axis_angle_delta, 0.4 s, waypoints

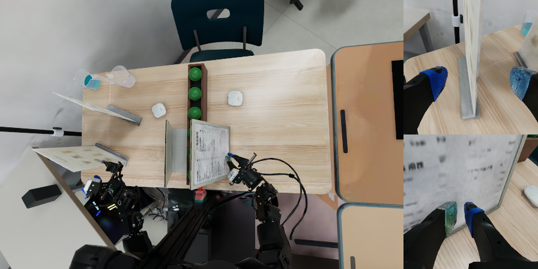R 252 -136 76, 65 71 -28, 76 -57 31, 7. L 198 367 200, 50 83 -25, 86 -50 5, 66. Camera 298 -203 850, 5 22 -97, 0 -97 -22

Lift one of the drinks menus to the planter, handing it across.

right gripper: 0.8
left position: 2.2 4.9 -1.0; rotation: 0.03 -0.03 1.00 7.7; gripper: 5.6
